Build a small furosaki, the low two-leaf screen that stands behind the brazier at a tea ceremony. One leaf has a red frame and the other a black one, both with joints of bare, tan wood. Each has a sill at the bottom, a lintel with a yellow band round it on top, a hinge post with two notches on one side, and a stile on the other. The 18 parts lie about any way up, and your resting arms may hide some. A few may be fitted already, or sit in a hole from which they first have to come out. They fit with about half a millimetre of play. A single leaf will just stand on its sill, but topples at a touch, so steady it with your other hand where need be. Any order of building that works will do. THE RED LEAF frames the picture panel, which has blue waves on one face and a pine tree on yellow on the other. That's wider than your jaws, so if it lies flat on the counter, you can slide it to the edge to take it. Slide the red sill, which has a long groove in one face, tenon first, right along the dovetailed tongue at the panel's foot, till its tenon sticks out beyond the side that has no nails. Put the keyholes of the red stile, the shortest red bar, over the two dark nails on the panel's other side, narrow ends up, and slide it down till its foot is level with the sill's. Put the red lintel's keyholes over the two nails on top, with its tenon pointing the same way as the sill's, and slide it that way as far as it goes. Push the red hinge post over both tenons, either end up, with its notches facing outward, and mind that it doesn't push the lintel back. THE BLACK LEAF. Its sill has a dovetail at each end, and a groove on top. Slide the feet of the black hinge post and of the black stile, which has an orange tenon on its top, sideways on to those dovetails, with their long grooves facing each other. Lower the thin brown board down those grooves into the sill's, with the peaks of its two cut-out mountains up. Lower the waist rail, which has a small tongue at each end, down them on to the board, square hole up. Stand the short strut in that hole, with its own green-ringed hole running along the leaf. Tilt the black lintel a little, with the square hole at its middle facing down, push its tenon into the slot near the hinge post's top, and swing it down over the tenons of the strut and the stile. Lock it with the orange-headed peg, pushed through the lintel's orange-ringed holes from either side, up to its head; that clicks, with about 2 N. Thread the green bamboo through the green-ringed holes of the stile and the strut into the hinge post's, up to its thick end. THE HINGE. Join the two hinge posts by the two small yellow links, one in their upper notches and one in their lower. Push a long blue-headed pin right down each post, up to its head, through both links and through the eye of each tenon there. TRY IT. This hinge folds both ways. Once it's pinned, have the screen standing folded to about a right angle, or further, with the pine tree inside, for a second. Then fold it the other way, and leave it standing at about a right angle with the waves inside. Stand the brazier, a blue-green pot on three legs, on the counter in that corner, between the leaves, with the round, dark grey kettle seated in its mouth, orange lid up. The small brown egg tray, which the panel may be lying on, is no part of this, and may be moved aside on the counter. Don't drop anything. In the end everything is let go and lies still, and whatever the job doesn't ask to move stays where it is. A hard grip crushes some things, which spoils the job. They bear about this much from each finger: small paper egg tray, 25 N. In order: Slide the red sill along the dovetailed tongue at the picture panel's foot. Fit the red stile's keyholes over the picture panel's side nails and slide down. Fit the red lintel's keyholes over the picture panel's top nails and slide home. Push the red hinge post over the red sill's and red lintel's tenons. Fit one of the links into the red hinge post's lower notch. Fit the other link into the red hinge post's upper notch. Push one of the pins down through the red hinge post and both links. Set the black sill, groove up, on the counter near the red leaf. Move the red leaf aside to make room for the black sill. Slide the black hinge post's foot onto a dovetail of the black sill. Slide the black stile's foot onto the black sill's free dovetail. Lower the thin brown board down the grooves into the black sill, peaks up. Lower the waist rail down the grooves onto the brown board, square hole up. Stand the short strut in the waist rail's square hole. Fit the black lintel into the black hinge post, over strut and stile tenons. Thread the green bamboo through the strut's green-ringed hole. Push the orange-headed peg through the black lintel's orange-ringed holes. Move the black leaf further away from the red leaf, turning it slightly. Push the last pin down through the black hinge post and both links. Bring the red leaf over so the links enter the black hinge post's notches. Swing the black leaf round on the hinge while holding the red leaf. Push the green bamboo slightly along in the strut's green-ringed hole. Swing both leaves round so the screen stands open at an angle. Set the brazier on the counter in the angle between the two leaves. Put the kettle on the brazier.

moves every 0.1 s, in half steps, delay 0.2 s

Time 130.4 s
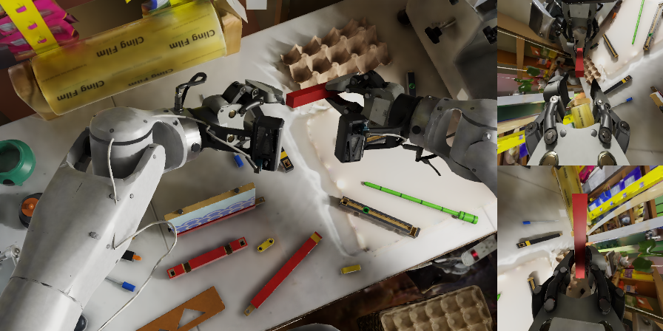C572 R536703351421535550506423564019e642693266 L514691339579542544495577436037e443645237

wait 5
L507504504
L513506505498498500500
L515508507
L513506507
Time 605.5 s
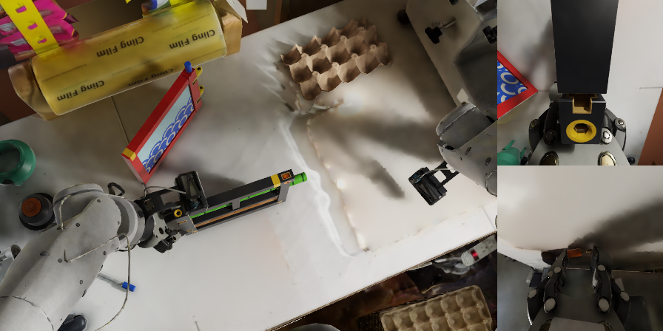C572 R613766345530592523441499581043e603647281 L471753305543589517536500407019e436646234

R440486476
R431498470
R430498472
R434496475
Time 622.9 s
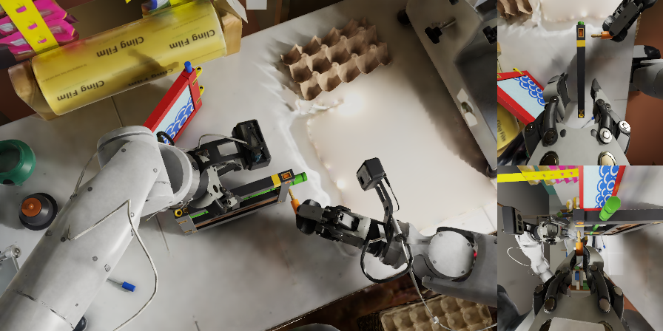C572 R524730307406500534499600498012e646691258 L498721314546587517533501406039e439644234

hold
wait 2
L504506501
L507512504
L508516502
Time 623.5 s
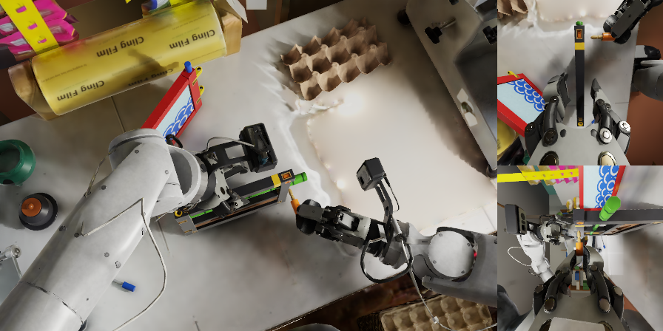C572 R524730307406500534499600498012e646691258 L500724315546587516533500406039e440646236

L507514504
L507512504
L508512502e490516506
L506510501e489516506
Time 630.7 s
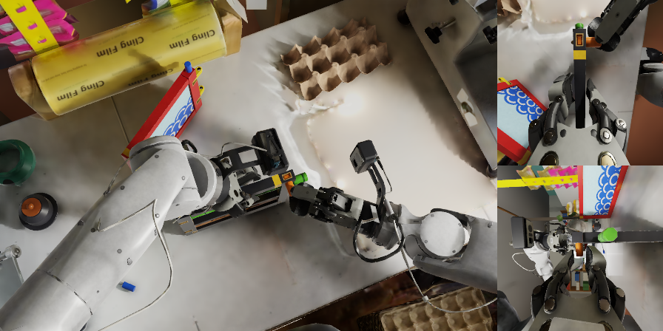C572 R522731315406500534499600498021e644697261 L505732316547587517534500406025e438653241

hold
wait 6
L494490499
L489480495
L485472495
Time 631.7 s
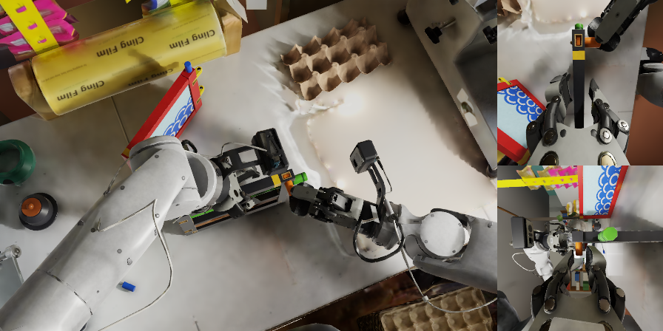C572 R522731315406500534499600498021e644697261 L504732316547587517534500406032e438653240

L491478496
L492478498
L491476496
L487470495
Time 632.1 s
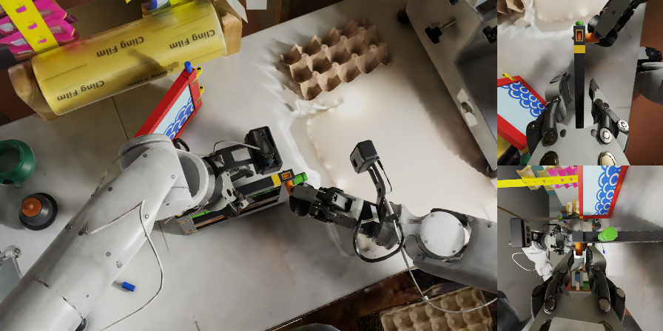C572 R522731315406500534499600498021e644697261 L502728315546587517534500406032e436651238

L491476496
L498488498
L502496498e492506500
Le492506500
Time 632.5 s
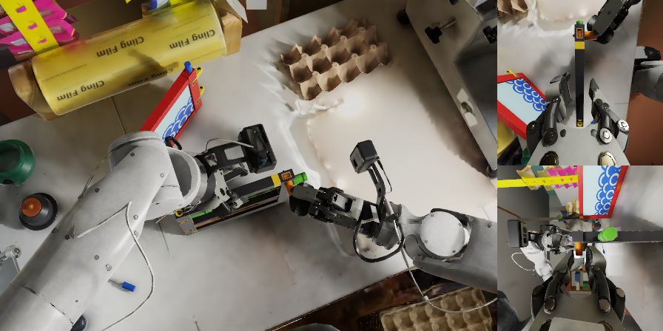C572 R522731315406500534499600498021e644697261 L500724314546587517534500406032e435649237

hold
hold
L484494500502494500500e492492488
L438478503506478501500e476472460
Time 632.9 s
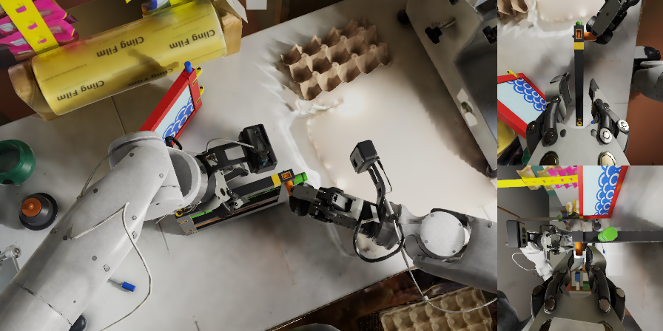C572 R522731315406500534499600498021e644697261 L500724314547587517534500406032e434649236

L381456500510458502500e458448419
L341438489512442501500e450438384
L329432468514434493500e447442359
L343436451513436487500e449460350
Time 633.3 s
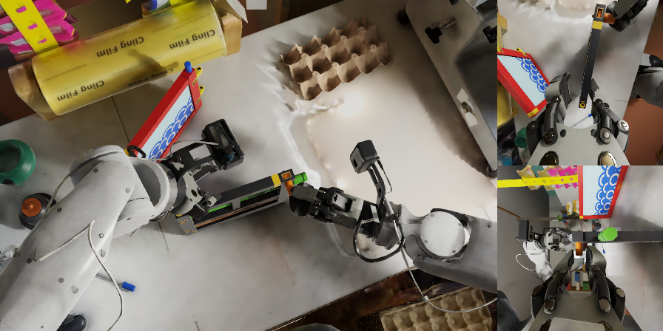C572 R522731315406500534499600498021e644697261 L484719314541586530553504416032e429644225

L373450443512442482500e457482361
L413466448510454482500e468496386
L455482463505474487500e481504428
L485492482503492495500e492502470
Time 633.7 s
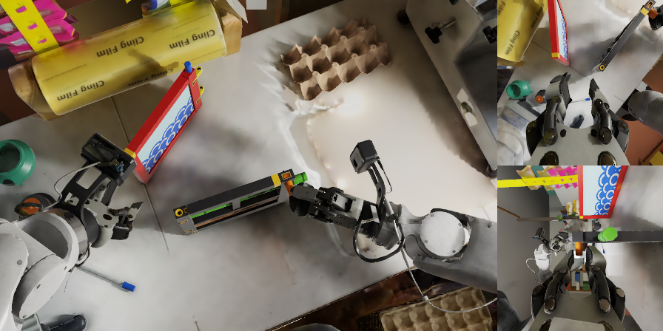C572 R522731315406500534499600498021e644697261 L455708305530579554585503447032e419637199

L497496495
hold
hold
hold
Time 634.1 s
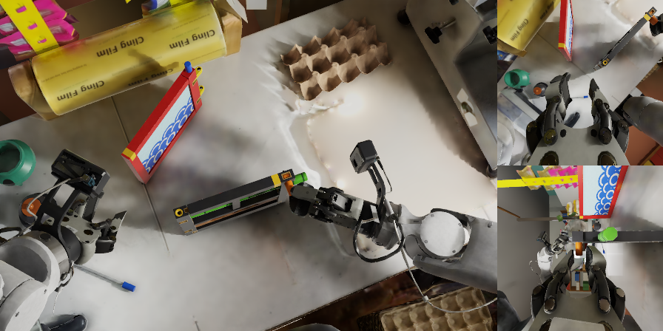C572 R522731315406500534499600498021e644696261 L451706302529576557589501454032e417637192

R527500490
R553500481
R553488483508494493519
R538470486515488487519
R519444496524482485512
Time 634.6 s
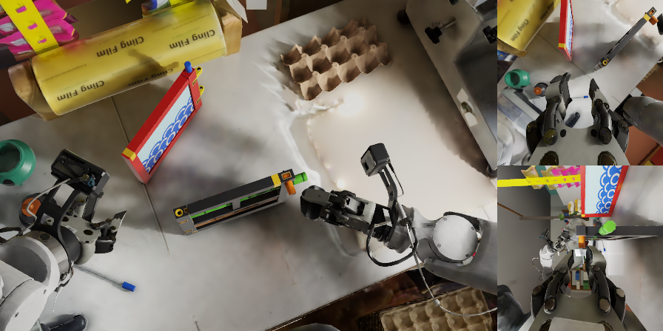C572 R528729312406499533499600499024e646691257 L451706302529576557589501454032e417637191

R506434499528478486500
R503426505530478486500
R501428504528480486500
R501426504530480486500
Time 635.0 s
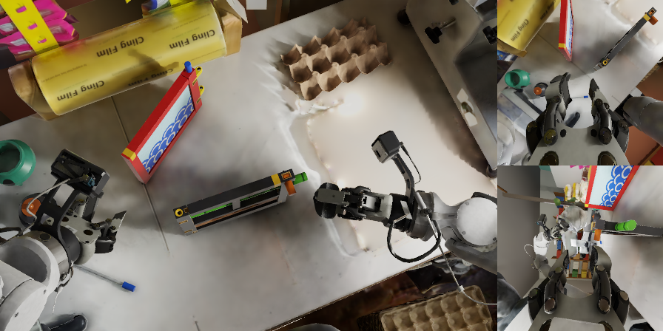C572 R531719310402505519508598515039e647683252 L451706302529576557589501454032e417637191

R502428502530478486500
R502428502530478486500
R500426502530478486500
R495428503530478486500
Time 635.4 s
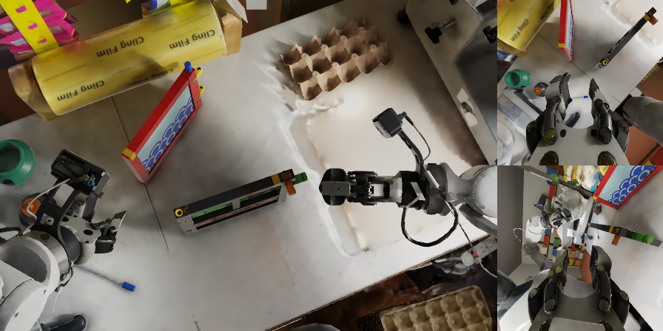C572 R531706310401514505515592536039e647684252 L451706302529576557589501454032e417637191

R493428503527476488500
R481438502527476490500
R469450503529476490500
R448464503528474492500
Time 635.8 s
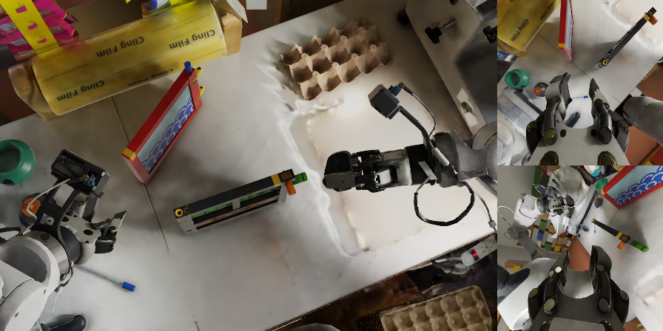C572 R531694311404528493519581556039e644692261 L451706302529576557589501454032e417637191

R436472504526474491500
R428482501524474491500
R426488500527474490500
R426492500527474488500e395504577
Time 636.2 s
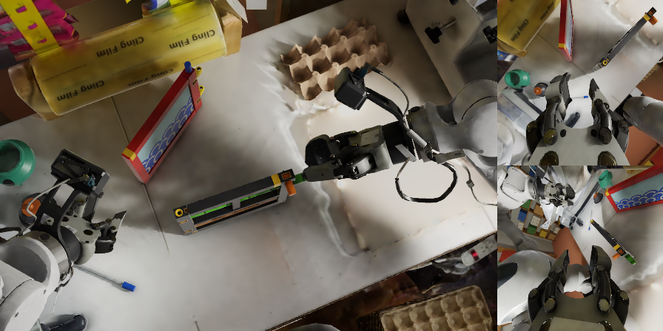C572 R522690313410540484516566573039e629706280 L451706302529576557589501454032e417637191

R426492502528474486500e393492569
R431500499525474487500
R439508499525474487500
R457530499527478490500
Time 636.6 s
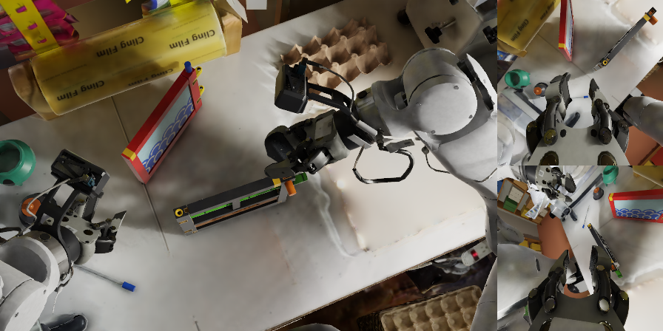C572 R509689314418553478508549587039e611707294 L451706302529576557589501454032e417637191

R479522495515488495500
R495510497
hold
hold
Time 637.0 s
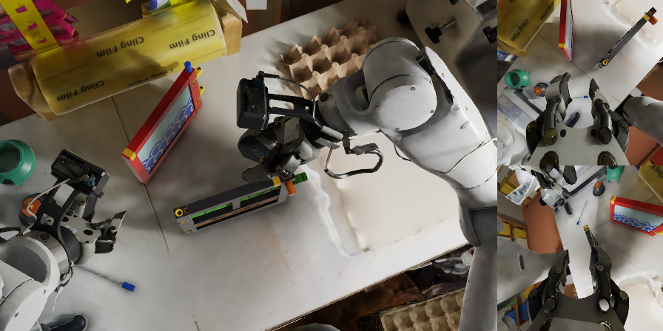C572 R502693314424560477500537593039e602705298 L451706302529576557589501454032e417637191

hold
R496502501497498505500
R489502504493498513500
R486504507491500514500
R489504506491500514500
R489502506493500515500
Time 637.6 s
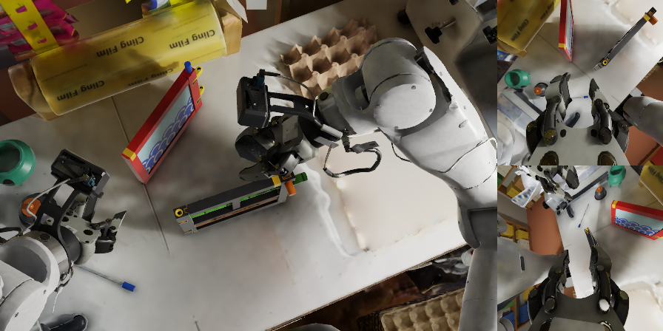C572 R500693315421555475497539592039e602707298 L451706302529576557589501454032e417637191

R488504508493500515500
R488504508491500514500
R489506506491500514500
R491504502494500509500
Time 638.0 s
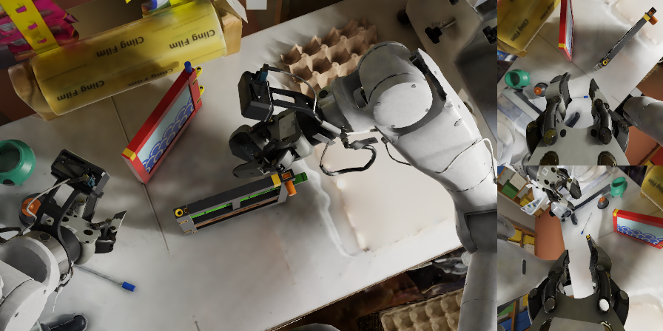C572 R498693316415545472493543590039e602711297 L451706302529576557589501454032e417637191

R493504505494498509500
R489500506493498513500
R493504505494500509500
hold
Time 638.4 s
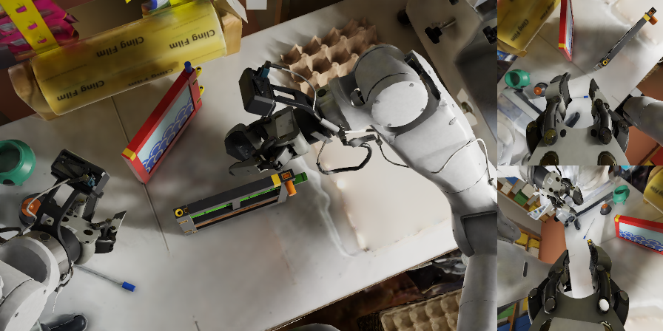C572 R496693317412537469489546588039e602714296 L451706302529576557589501454032e417637191

hold
hold
hold
R507502508500504502500e507502495
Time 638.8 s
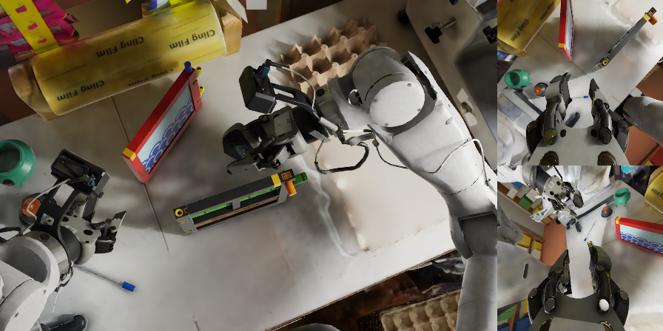C572 R495694317412535469487547587039e602716295 L451706302529576557589501454032e417637191

R531508527495510503500e528510486
R566518551490520506500e556516469
R599526571488530508500e584518451
R626534579489538506500e602510434
R645536577491542502500e611494422
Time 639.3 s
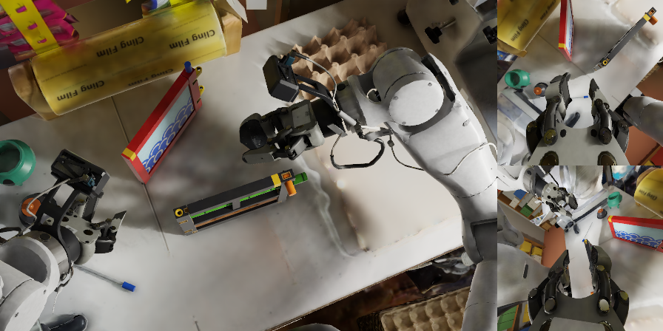C572 R504695323408529476493550586039e609717291 L451706302529576557589501454032e417637191

R653532566495542495500e613470414
R648522551500540490500e605446413
R630508533505534485500e590424417
R601500516507526479500e571406430
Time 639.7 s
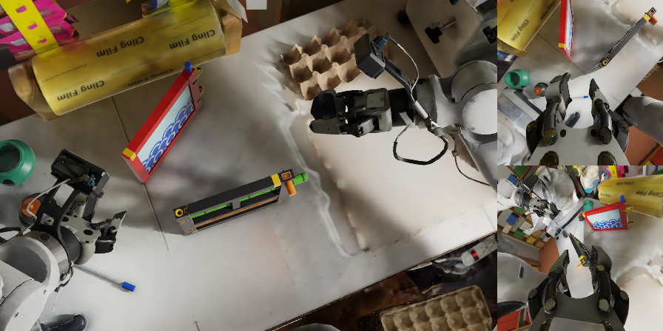C572 R532700337404527501516555582039e630714277 L451706302529576557589501454032e417637191

R569492505509518477500e549396445
R540488496509510477500e529398459
R522488495507506477500e511420476
R500492492505500485500e503436488
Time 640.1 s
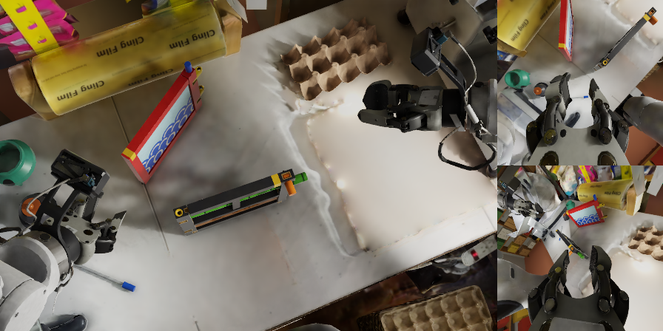C572 R549698340409536518535547581039e643697264 L451706302529576557589501454032e417637191

R493506492503498488500e499458496
R498506498e498482498
hold
hold
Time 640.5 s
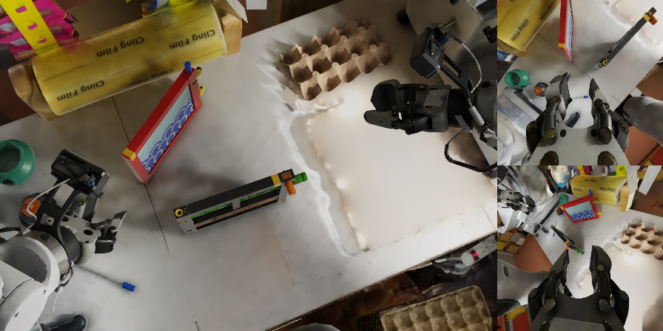C572 R550696339413544520540540583039e644686261 L451706302529576557589501454032e417637191

hold
hold
Re500496500
R503502505504500491500e498482500
R506508510510498482500e493462503
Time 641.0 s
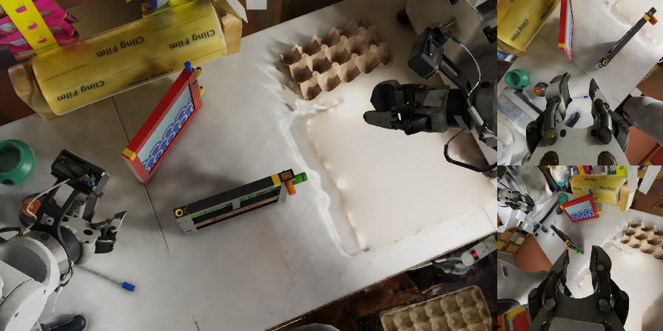C572 R550696339413545520540540583039e644684261 L451706302529576557589501454032e417637191

R500510508516494473500e485442505
R490514508518488465500e475428513
R471518504521480460500e459420526
R446528496520472457500e444418539
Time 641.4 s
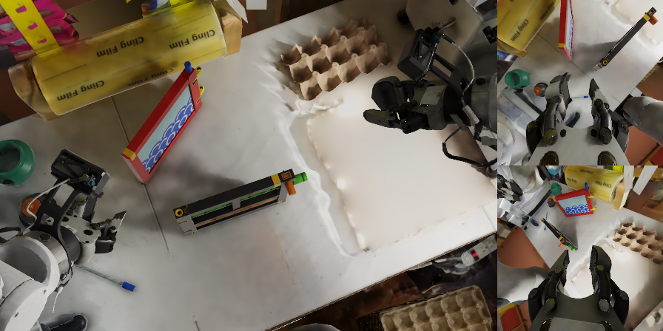C572 R550697340419555522542527587039e641676262 L451706302529576557589501454032e417637191

R420540482518464457500e429424552
R398550469515456458500e414434563
R382562451512448464500e405450569
R373572437507444469500e398468574
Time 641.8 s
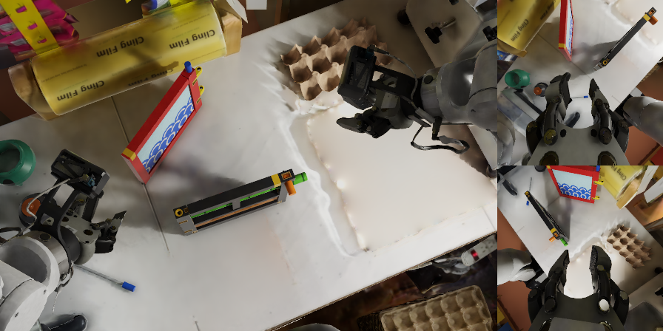C572 R538702339434573516526502597039e630662270 L451706302529576557589501454032e417637191

R376578423501446476500e398488572
R387574416498450481500e406502563
R405564418497456487500e419510552
R429548433495466493500e437512537
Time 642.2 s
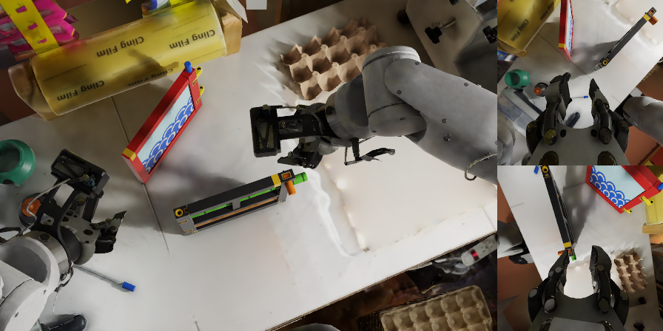C572 R514715326447585497488495599039e612656283 L451706302529576557589501454032e417637191

R458530458497480497500e462510522
R483512484498492498500e484504509
R495502495
hold
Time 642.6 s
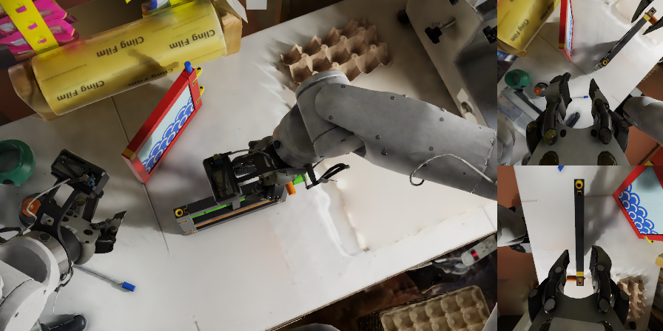C572 R501723315453587485468499595039e601658290 L451706302529576557589501454032e417637191

hold
hold
R494514499
R488526497
R487530493
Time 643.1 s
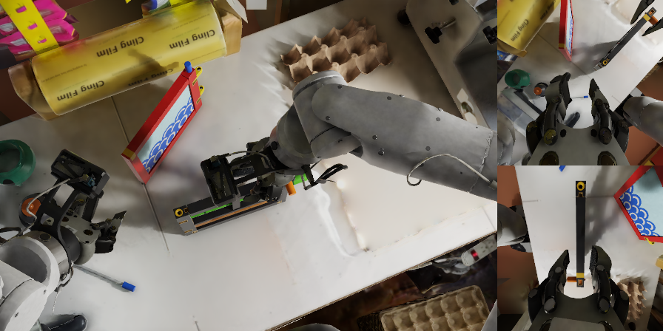C572 R501723315453587485467499594039e600658290 L451706302529576557589501454032e417637191

R487524493
R493514494
R495510497
R493510496
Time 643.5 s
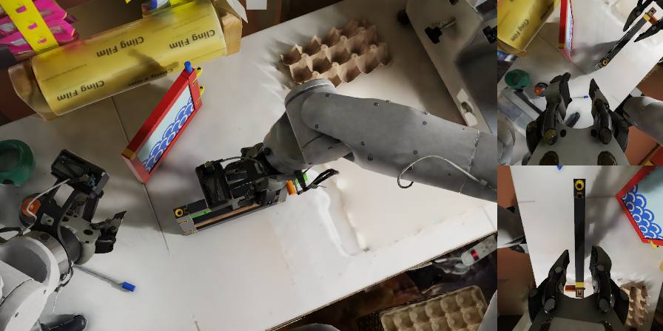C572 R499728314453587485467499595039e598659291 L451706302529576557589501454032e417637191

R493512496
R493512496
R493512496e501514506
R495512497e501514506
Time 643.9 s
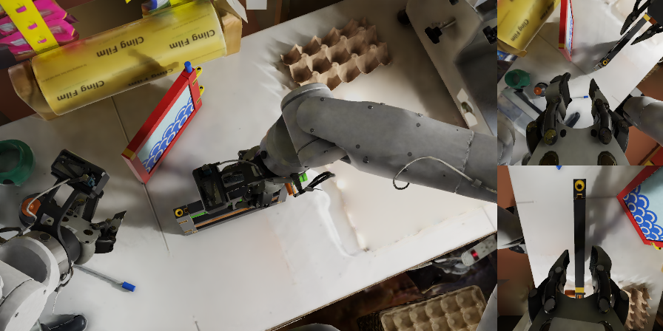C572 R497730314453587485467499595039e597660292 L451706302529576557589501454032e417637191

R498506498500502502467
R500502500500502502467
R500500500500500500479
R500500500500500500488
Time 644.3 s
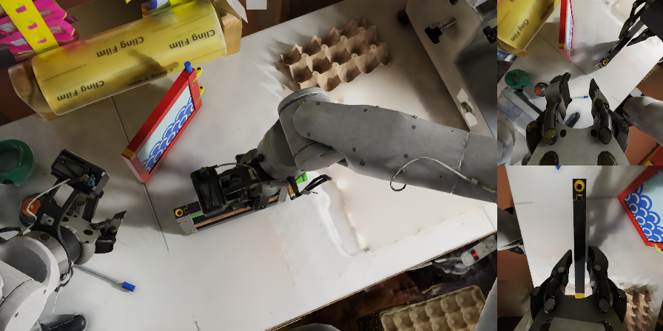C572 R496732313453587485468499595023e597662293 L451706302529576557589501454032e417637191

R500500500500500500488
R500500500500500500488
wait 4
R507474504500504500490
R512448509
R529454525502514502490
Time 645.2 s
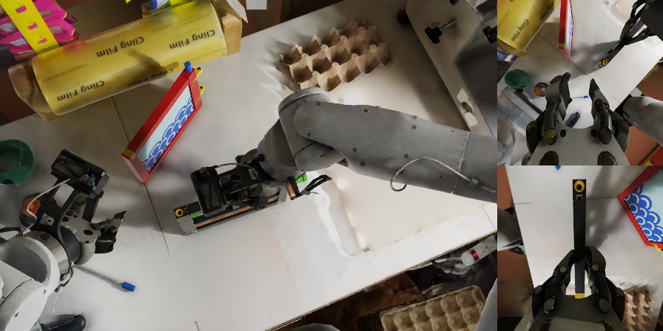C572 R497732313453587485468499595019e598661293 L451706302529576557589501454032e417637191

R545474539502524502490
R559492540500528500490
R559496540502526500490
R557496537502526500490
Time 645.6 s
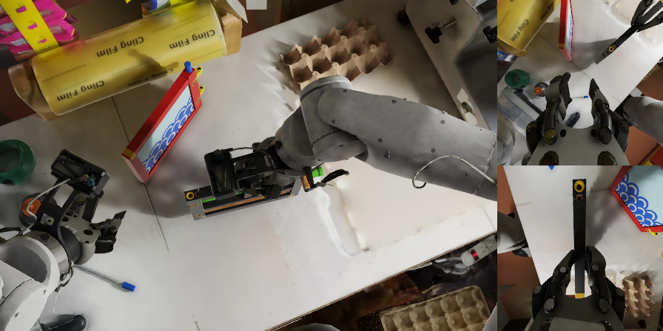C572 R504726318452587491479499598019e603660290 L451706302529576557589501454032e417637191

R557498539500526500490
R557496539500526502490
R555496537500526502490
R534496522502516502490
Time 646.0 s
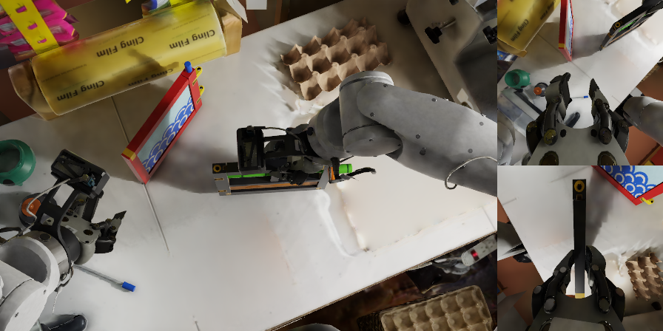C572 R515726326452588500498499600019e612662286 L451706302529576557589501454032e417637191

R529496519502512500490
R530496521500514500490
R532498523500514500490
R523496517502510502490
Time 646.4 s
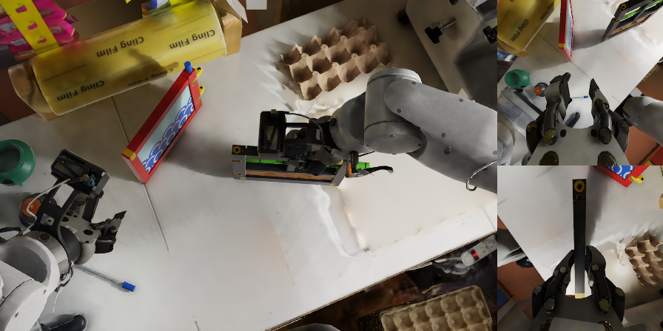C572 R523726330452588506510499599019e618664283 L451706302529576557589501454032e417637191

R515500514502508502490
R512506509500508500490
R510508508500506500490
R510506508
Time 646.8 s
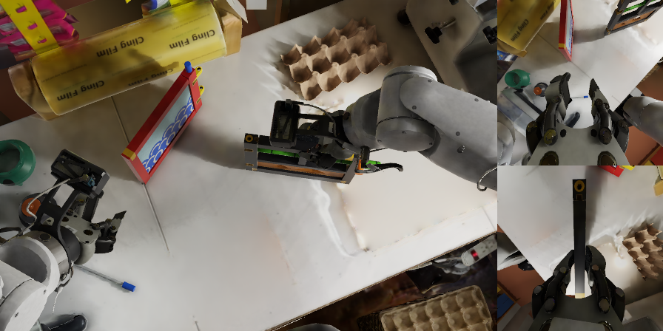C572 R528727333452587509517499598019e621665282 L451706302529576557589501454032e417637191

R508504508500504502490
R508506508500506502490
R508506508
R505504505502504500490
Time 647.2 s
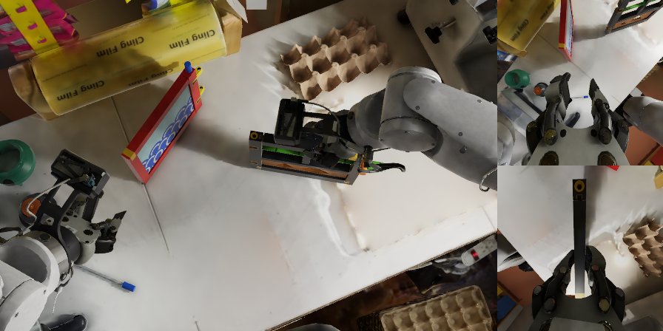C572 R530729335453588511520499598019e622666282 L451706302529576557589501454032e417637191

hold
hold
R500496502
R500496502
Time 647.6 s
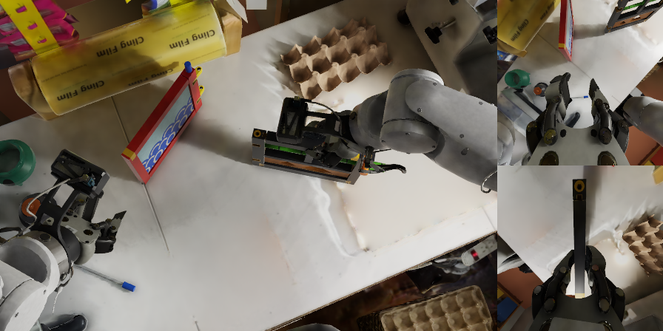C572 R531730335453588512522499597019e623667281 L451706302529576557589501454032e417637191

hold
hold
hold
hold
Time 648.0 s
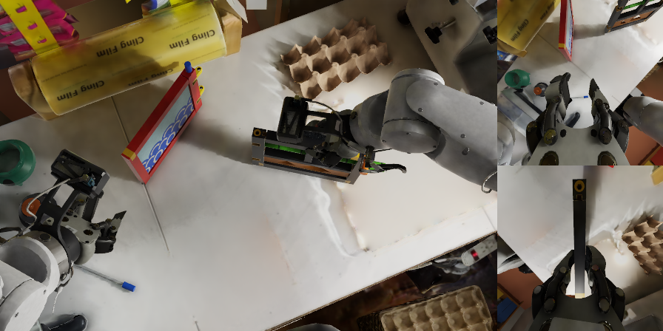C572 R531729336453587512522498597019e623667281 L451706302529576557589501454032e417637191

R500504500
R500510500
R502514498
R502518498
R500514498
R500508498
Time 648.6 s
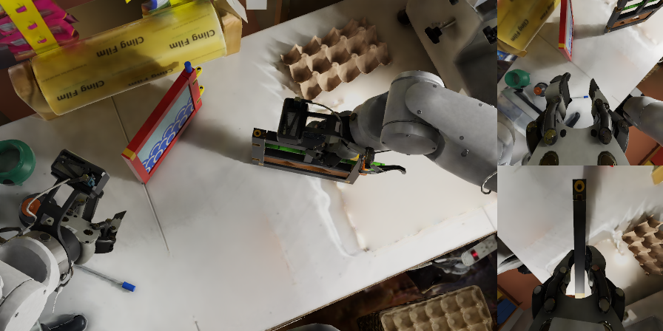C572 R531731336453587513522498597019e623667281 L451706302529576557589501454032e417637191

hold
hold
hold
R500502498500500500514
R500502500500500500514
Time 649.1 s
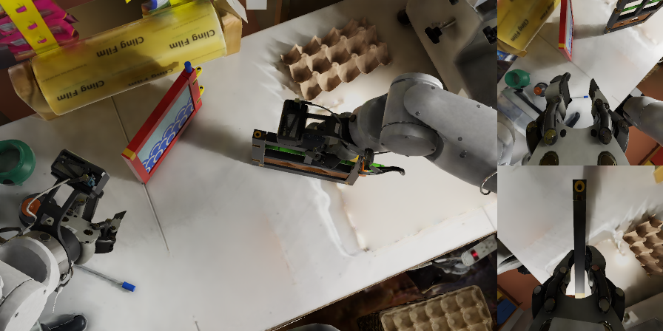C572 R531732336453587513523498597019e623668281 L451706302529576557589501454032e417637191

R500502500500500500511
hold
hold
hold
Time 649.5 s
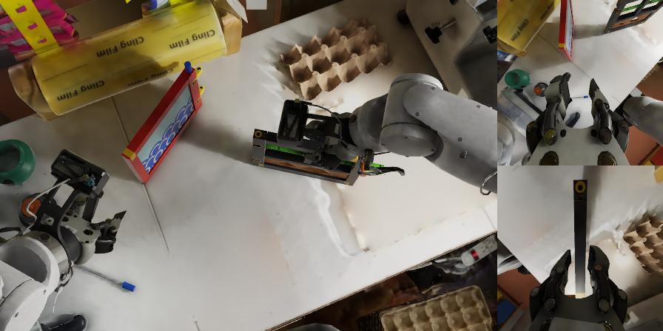C572 R531732336453587513523498597032e623668281 L451706302529576557589501454032e417637191

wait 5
L493492496
L485484495
L479476493
L479476493
L480478496
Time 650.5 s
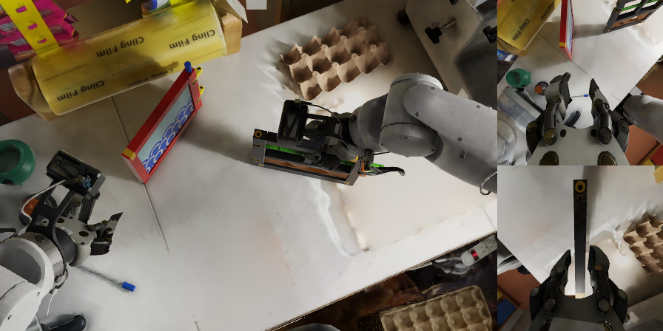C572 R531732336453587513523498597032e623668281 L449704301530577557588501453032e417637190

L480480496
L479478493
L477476493
L479476493
